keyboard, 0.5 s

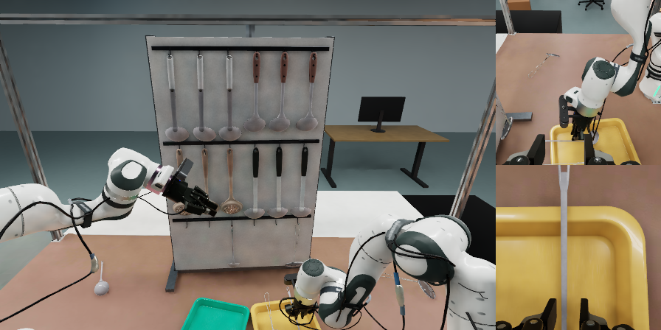R 213 1009 807, -2 96 26, 99 -2 14, 25. L -115 498 801, 84 54 0, 0 0 -100, 37. Camera 1057, 0 38 92, 100 0 0

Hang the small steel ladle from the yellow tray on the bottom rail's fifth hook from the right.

R> a1 f13 w3
